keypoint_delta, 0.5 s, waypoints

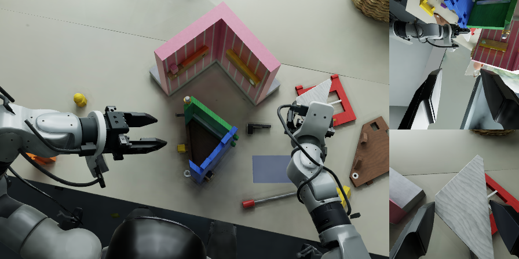R 253 870 277, 24 47 85, 96 -1 -27, 63. L -65 667 170, 82 55 15, -38 32 87, 44. Camera 936, 0 97 25, 100 0 0

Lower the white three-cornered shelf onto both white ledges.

R486498453463404510386388562 L500501501501499496498502504
